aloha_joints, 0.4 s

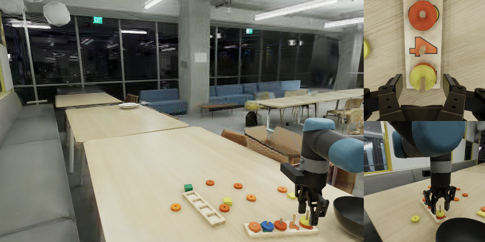R joints -222 -87 133 -136 -90 -91, 382 -160 51, 0 0 -100, 76 -65 0, 52. Camera 188 569 509, 70 -68 -23, -70 -71 -1
[-3.867, -1.516, 2.328, -2.382, -1.570, -1.585, 0.61]

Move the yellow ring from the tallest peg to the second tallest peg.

[-3.866, -1.503, 2.332, -2.397, -1.571, -1.585, 0.61]
